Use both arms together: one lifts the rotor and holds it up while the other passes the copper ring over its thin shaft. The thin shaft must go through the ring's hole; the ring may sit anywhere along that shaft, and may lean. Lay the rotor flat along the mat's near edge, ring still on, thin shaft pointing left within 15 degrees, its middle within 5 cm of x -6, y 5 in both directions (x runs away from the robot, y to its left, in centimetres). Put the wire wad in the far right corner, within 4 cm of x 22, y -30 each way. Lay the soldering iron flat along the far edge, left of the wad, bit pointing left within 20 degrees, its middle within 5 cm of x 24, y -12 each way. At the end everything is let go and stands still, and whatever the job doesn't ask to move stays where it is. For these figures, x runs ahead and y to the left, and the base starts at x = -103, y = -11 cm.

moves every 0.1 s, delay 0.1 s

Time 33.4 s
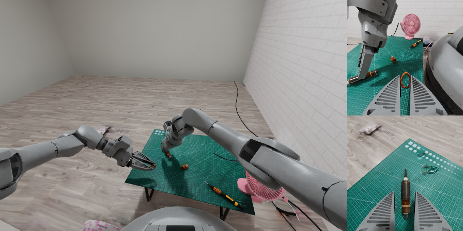C533 R492664403477586545589500545051e557582302 L477655363583556498497501400024e405560297 E500533

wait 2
R499508504
R498513507
R497513507
R497507505
R497506504
R497506504
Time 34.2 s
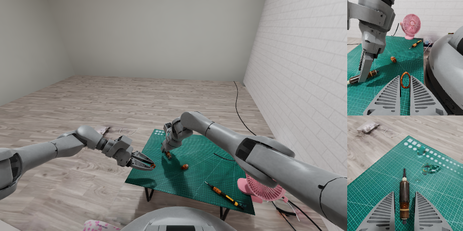C533 R492669405477587545589500545051e555581302 L477655363583556498497501400024e405560297 E500533

R496505504
R497504503
R497504503
R498503502
R497502502
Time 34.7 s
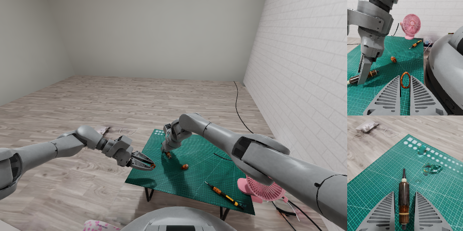C533 R491672407477587545589500545051e552580303 L477655363583556498497501400024e405560297 E500533

R497503502
R497503502
R497502501
R498500500
hold
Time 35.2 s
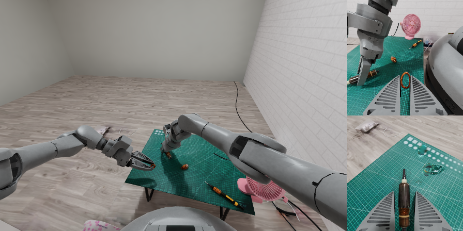C533 R491673407477587545589500545051e550579303 L477655363583556498497501400024e405560297 E500533

hold
hold
hold
hold
hold
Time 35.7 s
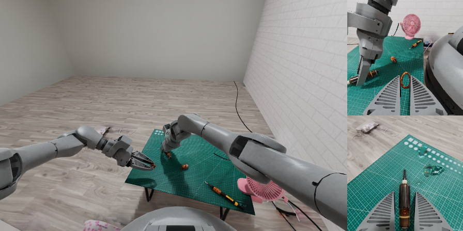C533 R490673408477586545589500545051e550579303 L477655363583556498497501400024e405560297 E500533

R500501499500500500493
R500501499500500500493
R501501500500500500486
R501501500500500500486
R500500500500500500486
R499500500500500500486
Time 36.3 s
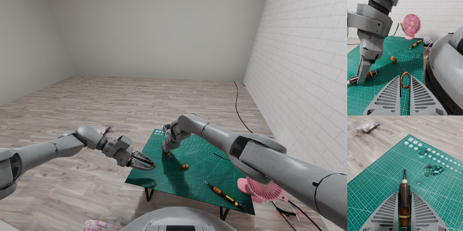C533 R490673407477586545589500545030e550579303 L477655363583556498497501400024e405560297 E500533

R500500500500500500486
R500500500500500500493
R500500500500500500493
R500500500500500500493
hold
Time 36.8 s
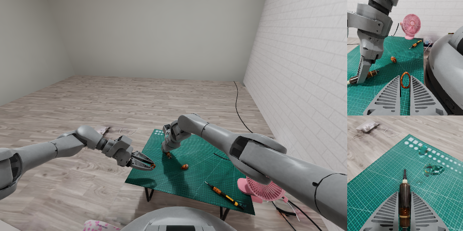C533 R490673407477586545589500545028e550579303 L477655363583556498497501400024e405560297 E500533

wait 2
R501489498499499500490
R502477494499497500490
R503476491499490500490
R505482489498484500490
R509486486498481499490
R511485485500482500490
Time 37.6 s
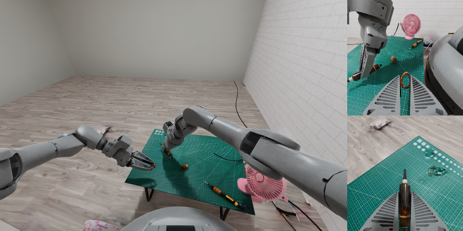C533 R491666401470588537580502560028e561578305 L477655363583556498497501400024e405560297 E500533

R512488479500482501490
R515491475500482501490
R515493474501482501490
R513493474501482502490
R512495474501482503490
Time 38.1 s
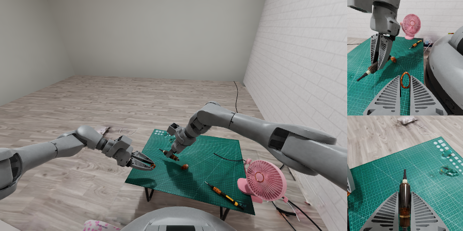C533 R496662387458588524557504582028e581575306 L477655363583556498497501400024e405560297 E500533

R512494476502483504490
R511495475503483505490
R511496474503482505490
R507497485502489503490
R506496488502491503490
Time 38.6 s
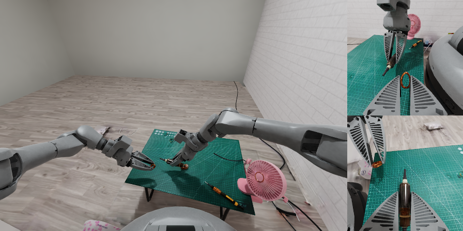C533 R502661374447584513530504595028e598572301 L477655363583556498497501400024e405560297 E500533

R504497484502489503490
R506498482501489503490
R503497491501494502490
R502498493501495502490
R502499491502494503490
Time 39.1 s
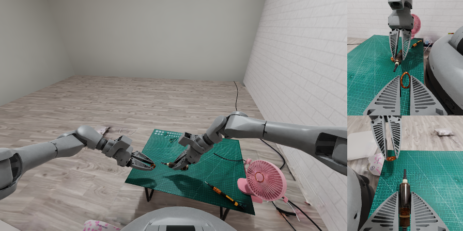C533 R504660368443582507516503599028e604571298 L477655363583556498497501400024e405560297 E500533

R503500490501494502490e507504492
R502501489500495502490
R499500491500496502490
R500499493501496502490
R500499493501496502490
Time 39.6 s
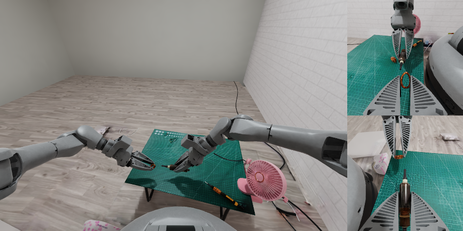C533 R506660364440580504508501600028e606572296 L477655363583556498497501400024e405560297 E500533

R501501492500496501490
R501502492500497501490
R500501495
R500501496
R499501497
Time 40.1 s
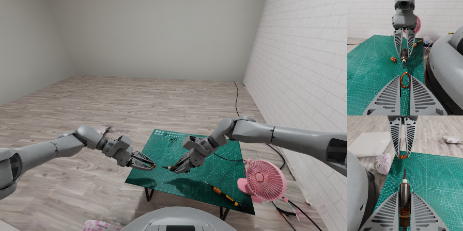C533 R506659362438579503505500600028e608572294 L477655363583556498497501400024e405560297 E500533

R499501498
R499501498
R499501498
R499501498
hold
hold
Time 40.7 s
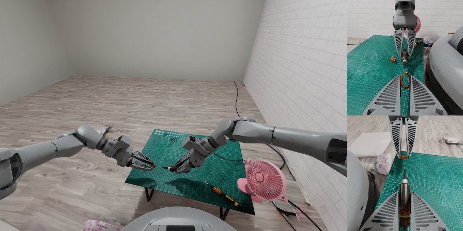C533 R506659362438578503504500600028e608572294 L477655363583556498497501400024e405560297 E500533

L514502501
L525503502
L527505500
L516503500
L513503499
L513505499
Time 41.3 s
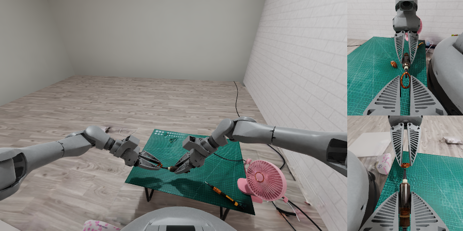C533 R506659362438578503504500600028e608572294 L486655364583555499497502400024e406560298 E500533

L513505498
L511504498
L509504498
L507504498
L506504498e504496505
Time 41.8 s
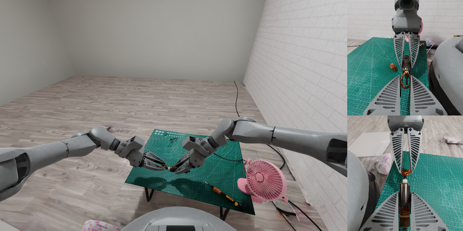C533 R506659362438578503504500600028e608572294 L492656364583555499497502400024e407560298 E500533

L506503499e504496506
L506497503
L507499501
L505502499
L502502500
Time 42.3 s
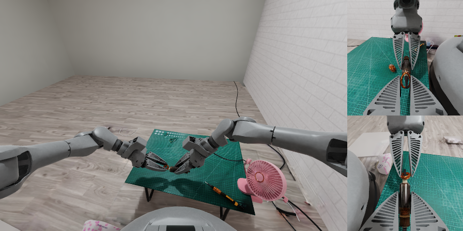C533 R506660362438579502504500600028e608572294 L494657363583555498497501400024e408559299 E500533

hold
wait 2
R491509495500500497490 L491512494
R484517490500500495490 L483520489
R485519488499500494490 L483521486
R489517490499500495490 L487519488
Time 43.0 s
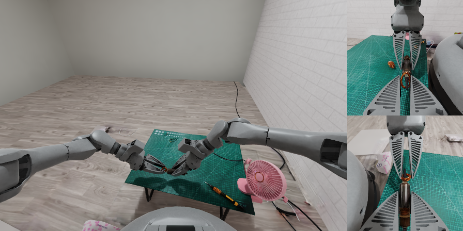C533 R502663360441581503504500600028e605573296 L491661362583556499498502400024e408561299 E500533

R492516492499500495490 L491517490
R493514493500500496490 L493515491
R495512494500500497490 L494512492
R496510494 L496509493
R497509495499500498490 L497508494
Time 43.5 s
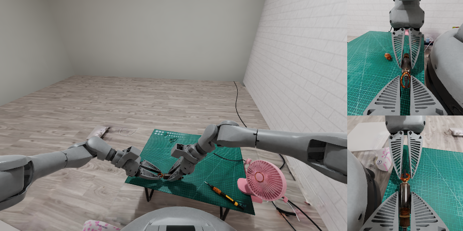C533 R498668357446584503504500600028e601574298 L486668359583556499498501400024e410565298 E500533

R498508496 L498506496
R499507497499500498490 L499505497
R500507497 L500505498
R501507497500500498490 L501505498
R501507498500500498490 L501505499
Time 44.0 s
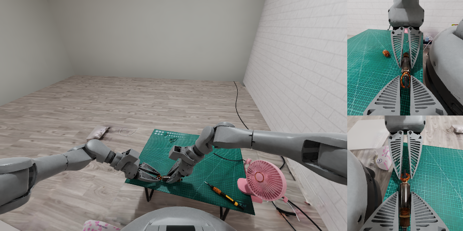C533 R497671356448585502504500600028e598575299 L485671358583556498497501400024e412567298 E500533

R501506498 L500504498e507500505
R501504498 L501501499e504499504
R501502499 L500500500
R501502499
R501502499
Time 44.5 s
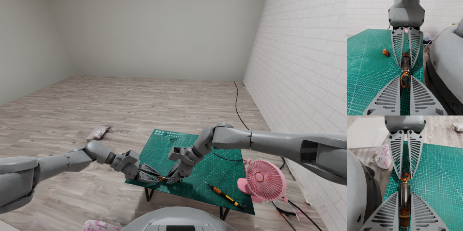C533 R497672356449586502504500600028e598576299 L485672357583556499497501400024e414568300 E500533

R501502499
R501502499
R501502499
R501502499
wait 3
R500501500500500499514 L500500500500500500518
R500501500500500499514 L500500500500500500518
R500500501500500500511 L500500500500500500512
R502500501
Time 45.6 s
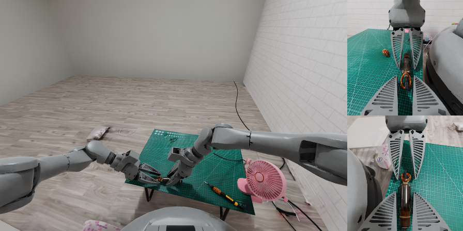C533 R496672355449586502504500600040e597576299 L485672357583556498497501400039e414568300 E500533

hold
hold
hold
R505487500499501499500 L488492501
R510474499499502498500 L476484501
R518472499498506495500 L469478504
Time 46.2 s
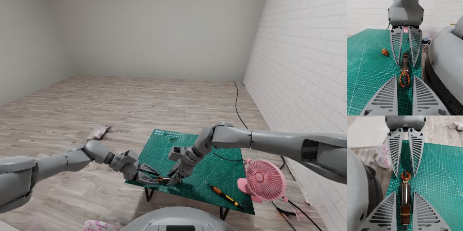C533 R498670355450587501504501600041e599574299 L482670357583556498497501400040e412567299 E500533

R523476499497509493500 L468477504
R522481498496509492500 L472479504
R527486496497509492500 L484488504
R532489493497509492500 L494495503
R534492491497509493500 L499498502
